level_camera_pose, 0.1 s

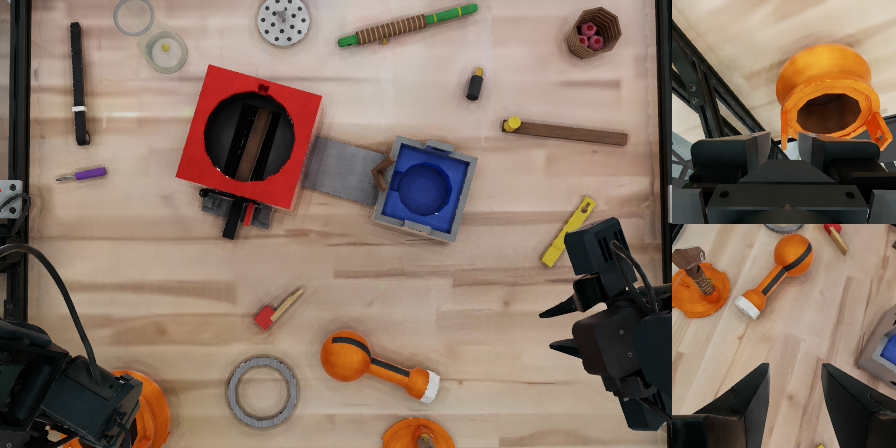R 218 655 -79, -57 80 -19, -31 0 95, 28. L -318 735 -177, -19 87 -46, 93 0 -38, 25. Camera 865, -1 100 4, 100 1 0
R555664230443580481469500595028 L420684206481587454593500462025

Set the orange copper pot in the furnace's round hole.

R555664230443580481469500595027 L420685205481587454593500462026
